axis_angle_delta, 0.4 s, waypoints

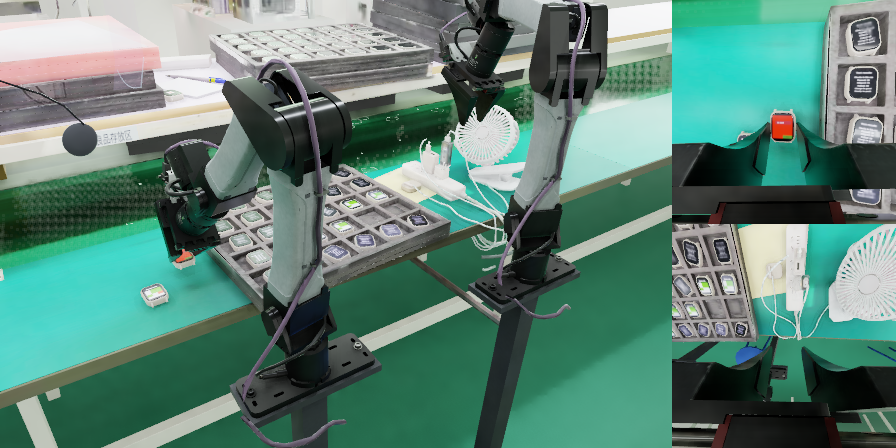R 289 -331 216, 37 5 -93, 2 -100 -4, 47. L 351 302 48, 75 17 -64, 11 -98 -14, 39. Camera -495 484 584, 74 -45 -50, -52 -85 0

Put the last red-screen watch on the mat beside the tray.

right position: 2.2 4.8 -1.6; rotation: -0.54 -0.79 -0.30 3.9; gripper: 4.6
left position: -0.6 -0.1 -2.8; rotation: -0.20 0.98 0.00 4.8; gripper: 3.0
